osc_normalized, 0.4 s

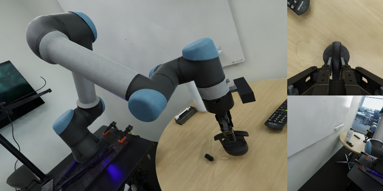R 588 285 93, -1 0 -100, 40 -92 0, 16. Camera 771 -50 455, -79 54 -31, 61 63 -48

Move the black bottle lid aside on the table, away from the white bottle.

[0.000, 0.001, -0.004, 0.000, 0.000, 0.000, 1.00]
